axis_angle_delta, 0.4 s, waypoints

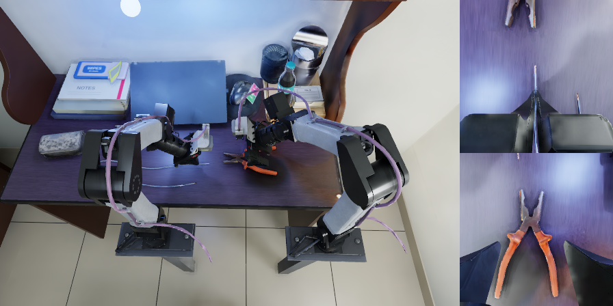R 270 -19 61, 1 71 -70, 100 4 6, 86. L 244 151 29, 4 -68 -74, -100 -7 1, 1. Camera -162 29 858, 47 1 -88, 3 -100 0

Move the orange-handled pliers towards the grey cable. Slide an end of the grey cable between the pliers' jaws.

right position: -1.6 0.3 -1.0; rotation: 0.46 0.88 0.13 4.5; gripper: 8.7
left position: 0.0 0.0 -0.1; rotation: -0.47 -0.64 0.60 0.3; gripper: 0.0
